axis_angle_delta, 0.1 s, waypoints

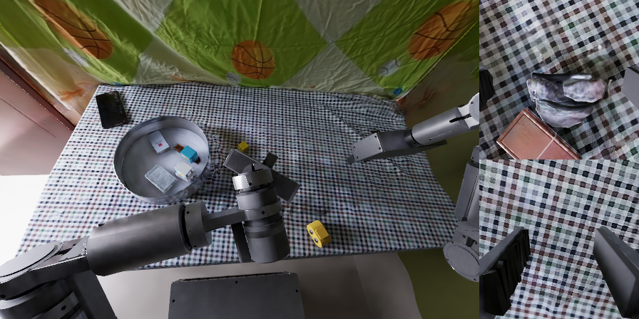R 511 -358 98, 21 3 -98, 11 -99 0, 44. L 491 -77 61, 41 -28 -87, -56 -83 0, 91. Camera 265 51 580, 46 -9 -88, -6 -100 7

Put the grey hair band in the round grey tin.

right position: 0.0 -0.1 0.0; gripper: 4.2
left position: -0.2 -0.3 -0.1; rotation: 0.11 -0.04 -0.99 0.6; gripper: 9.0
